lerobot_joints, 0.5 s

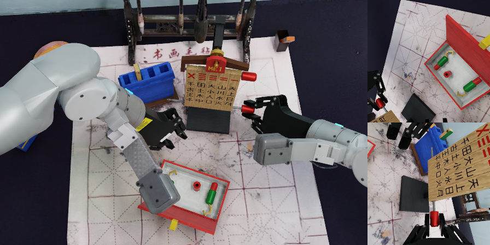R joints 54 57 -83 -100 12 6 5, 505 -95 99, 62 62 -48, 69 -15 71, 15. L joints -96 34 116 -85 -8 -19 -43, 453 50 101, 4 -47 -88, -42 79 -45, 22. Camera 164 52 808, 41 -3 -91, -6 -100 0
{"right_j1.pos": 53.9, "right_j2.pos": 56.6, "right_j3.pos": -83.1, "right_j4.pos": -99.8, "right_j5.pos": 11.6, "right_j6.pos": 6.5, "right_j7.pos": 5.4, "right_grip.pos": 20, "left_j1.pos": -95.8, "left_j2.pos": 34.4, "left_j3.pos": 115.5, "left_j4.pos": -85.3, "left_j5.pos": -8.4, "left_j6.pos": -19.4, "left_j7.pos": -42.7, "left_grip.pos": 31}

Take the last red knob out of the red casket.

{"right_j1.pos": 53.9, "right_j2.pos": 56.6, "right_j3.pos": -83.1, "right_j4.pos": -99.8, "right_j5.pos": 11.6, "right_j6.pos": 6.5, "right_j7.pos": 5.4, "right_grip.pos": 0, "left_j1.pos": -98.4, "left_j2.pos": 34.4, "left_j3.pos": 118.8, "left_j4.pos": -95.7, "left_j5.pos": 10.4, "left_j6.pos": -18.7, "left_j7.pos": -37.8, "left_grip.pos": 32}
